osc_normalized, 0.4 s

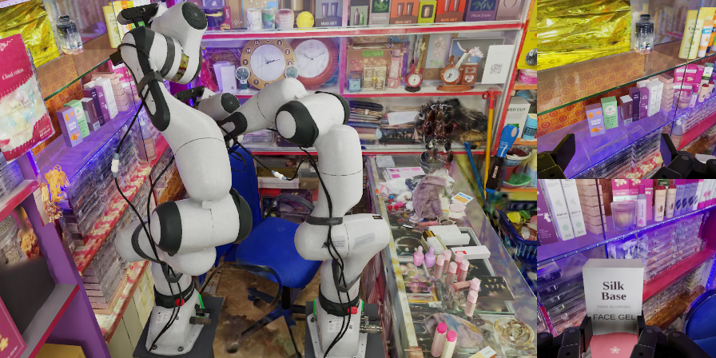R 516 342 497, 55 72 -41, 78 -62 -4, 47. L 270 367 802, 51 76 -40, 83 -56 0, 89. Camera -889 -178 1111, 85 11 -52, 10 -99 -5

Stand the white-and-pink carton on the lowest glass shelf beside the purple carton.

[-0.614, 0.397, 0.178, 0.041, -0.040, 0.216, 0.86, 0.000, 0.000, 0.000, 0.000, 0.000, 0.000, -1.00]
